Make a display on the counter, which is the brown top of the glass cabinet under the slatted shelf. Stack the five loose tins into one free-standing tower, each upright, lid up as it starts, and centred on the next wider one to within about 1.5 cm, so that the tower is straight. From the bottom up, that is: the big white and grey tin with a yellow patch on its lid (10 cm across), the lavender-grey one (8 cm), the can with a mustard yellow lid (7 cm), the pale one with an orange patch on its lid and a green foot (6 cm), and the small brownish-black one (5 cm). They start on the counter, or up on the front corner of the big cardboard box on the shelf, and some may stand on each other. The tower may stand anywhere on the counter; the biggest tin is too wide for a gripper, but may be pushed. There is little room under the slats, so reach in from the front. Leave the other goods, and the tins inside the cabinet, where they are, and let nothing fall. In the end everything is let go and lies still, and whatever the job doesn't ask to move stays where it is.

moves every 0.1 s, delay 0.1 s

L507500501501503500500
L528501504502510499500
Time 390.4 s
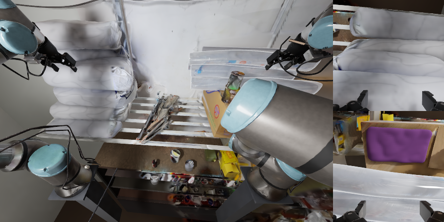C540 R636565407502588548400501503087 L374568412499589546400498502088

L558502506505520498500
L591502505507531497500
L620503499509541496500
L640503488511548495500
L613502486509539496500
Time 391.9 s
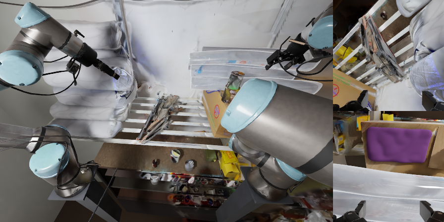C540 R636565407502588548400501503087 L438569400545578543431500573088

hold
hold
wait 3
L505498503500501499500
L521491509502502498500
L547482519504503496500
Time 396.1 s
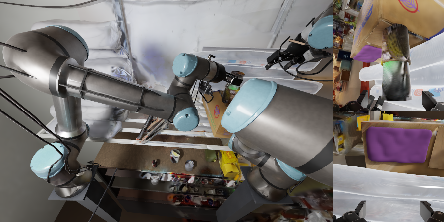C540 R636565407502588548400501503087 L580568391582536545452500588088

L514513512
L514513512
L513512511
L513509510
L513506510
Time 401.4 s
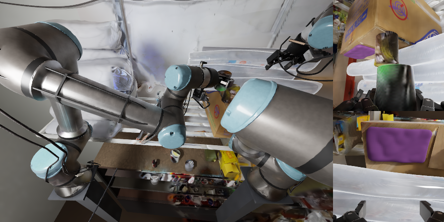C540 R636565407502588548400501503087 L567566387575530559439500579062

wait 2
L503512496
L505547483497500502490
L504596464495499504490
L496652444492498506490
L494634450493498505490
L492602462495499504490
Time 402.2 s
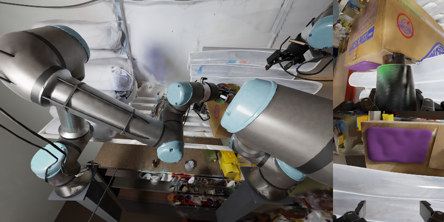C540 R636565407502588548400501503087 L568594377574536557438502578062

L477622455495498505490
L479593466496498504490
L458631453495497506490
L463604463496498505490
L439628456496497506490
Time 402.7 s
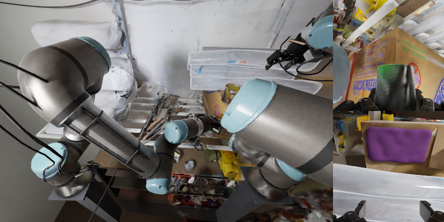C540 R636565407502588548400501503087 L562623366571541557436503577062

L449597467497498504490
L427609466498497505490
L441580476499498503490
L424584478499497504490
L416576483500498503490
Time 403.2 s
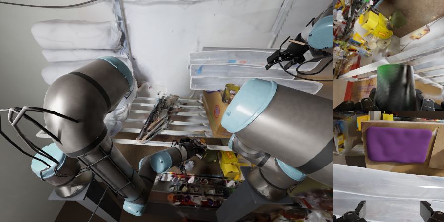C540 R636565407502588548400501503087 L544653356568546557434502575062

L414566488500498503490
L427550493501498502490
L449531497
L469517499
L483508500
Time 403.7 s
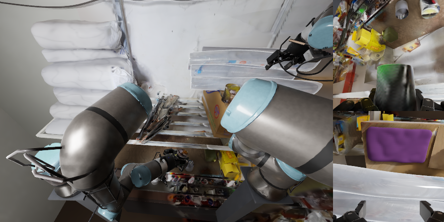C540 R636565407502588548400501503087 L523670353566547559433501574062

L492504500
L496502500
L498502500
hold
hold
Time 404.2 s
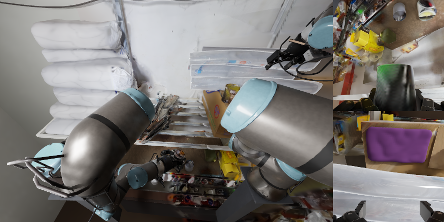C540 R636565407502588548400501503087 L521671353565547559433500574062

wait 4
L502502501
L508509502
L516522504500498500490
L525538508501497499490
L533556512501495499490
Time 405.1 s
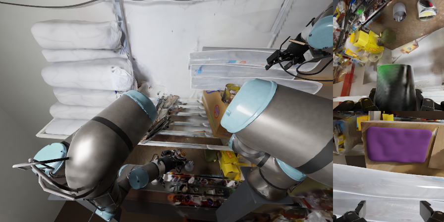C540 R636565407502588548400501503087 L523674353565547560432500574062

L538575518502494498490
L540593526502493498490
L537610535502492498490
L530625544502491497490
L520600537502492498490
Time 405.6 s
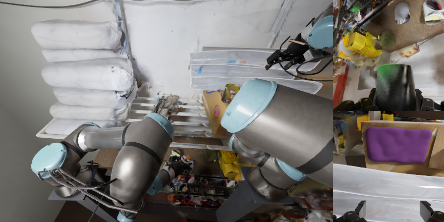C540 R636565407502588548400501503087 L535700360562545565427500569062

L510609544502492498490
L498617550503491498490
L495594541502493498490
L483607549502492498490
L470615554503492498490
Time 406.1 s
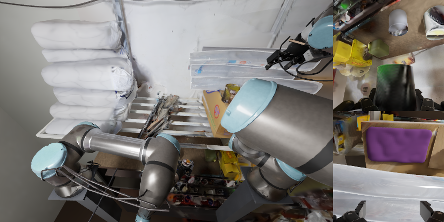C540 R636565407502588548400501503087 L537732373557542571422500563062

L472592544502493498490
L460601549503493498490
L448603551503492498490
L456581541502494499490
L445585543502493499490
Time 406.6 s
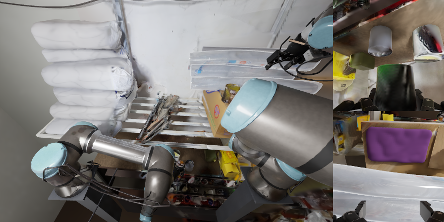C540 R636565407502588548400501503087 L525765389552539576417500556062

L438582542502493499490
L431581542502493499490
L430575539502494499490
L436563532502495499490
L450546523501496499490
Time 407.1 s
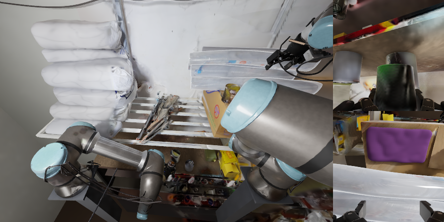C540 R636565407502588548400501503087 L508786399547537580414500551062

L467529515
L480517509
L490508505
L495504502
L498502501
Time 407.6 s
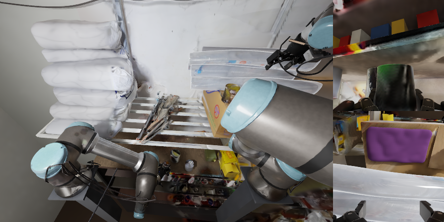C540 R636565407502588548400501503087 L500793403546536581413500549062

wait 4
L500502500
L500503500
L500504500
L500505500
L500505500
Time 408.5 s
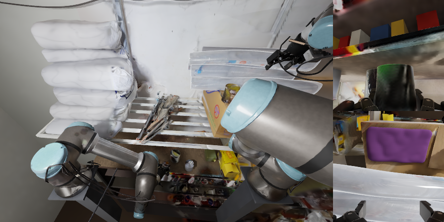C540 R636565407502588548400501503087 L500794403546536581413500549062

L500505500
L500505500
L500505500
L501505500
L501505500
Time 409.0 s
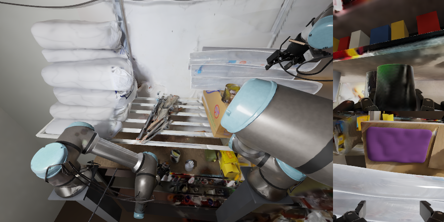C540 R636565407502588548400501503087 L500795403546536581413500549062

L501505500
L500504500
L500504500
L500504500
L500504500
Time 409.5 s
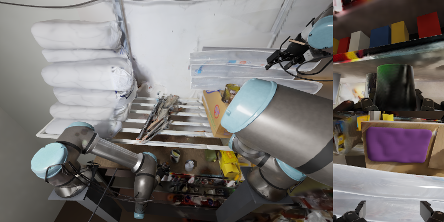C540 R636565407502588548400501503087 L500797403546536581413501549062

L500504500
L500503500501500500526
L500502500501500500526
L500501500501500500526
L500500500500500501526
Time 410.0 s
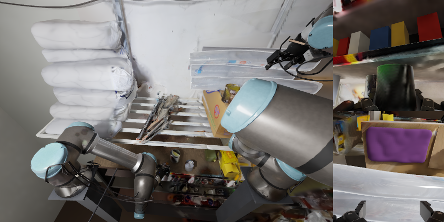C540 R636565407502588548400501503087 L500798403546536582413500549062

L500500499500500501526
L500500499500500501511
hold
L502499499
L502499500
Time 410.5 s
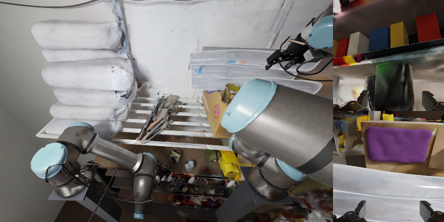C540 R636565407502588548400501503087 L500798403545536582413499549088

hold
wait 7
L495499492
L487494477
L478486463
L477481460
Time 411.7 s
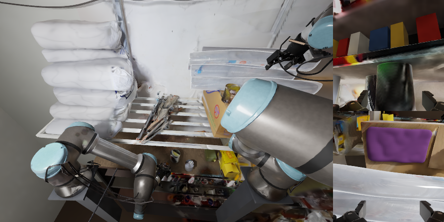C540 R636565407502588548400501503087 L498797400545536582413500549088

L482483468
L488487479
L493492489
L497496494
L499498498
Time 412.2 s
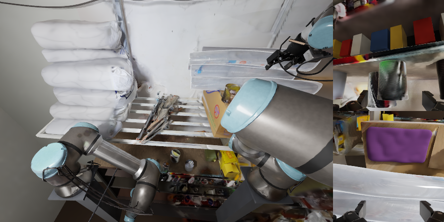C540 R636565407502588548400501503087 L494793393545536582413500549088

hold
L501501501
L502502502
L501502502
L501502502
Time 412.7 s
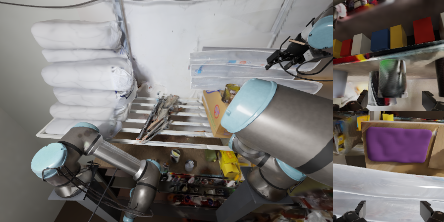C540 R636565407502588548400501503087 L494793392545536582413500549088

L500502502
L499501501
hold
hold
hold
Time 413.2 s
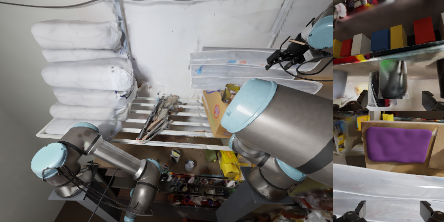C540 R636565407502588548400501503087 L494793393545536582413500549088

hold
L505490499502498499500
L520466497506492497500
L534441493511488494500
L539432491513488493500
L532444492511490494500
L522461493508494496500
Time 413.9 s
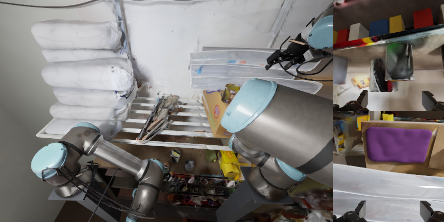C540 R636565407502588548400501503087 L500781392539527588409500540088

L513477495505497498500
L508488497502499499500
L505494498
L503496499
L503498499
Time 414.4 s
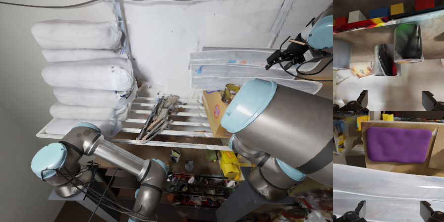C540 R636565407502588548400501503087 L503775391537523590407500538088

hold
hold
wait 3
L500502500
L504504500500499500500
L509508499
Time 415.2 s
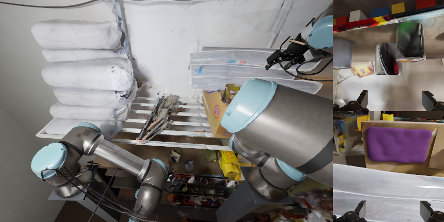C540 R636565407502588548400501503087 L504775390537523590408500538088

L515513499499497500500
L521517498498496500500
L528521498498495501500
L535523497497494501500
L542525496497494501500
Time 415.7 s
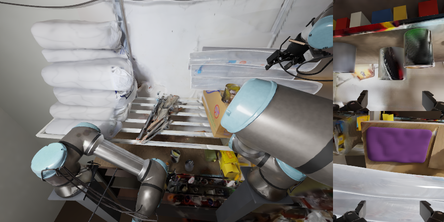C540 R636565407502588548400501503087 L510780389534525591406500535088

L545526496497493501500
L548526496497492501500
L550525497497491501500
L552523498497490501500
L552520499497490501500
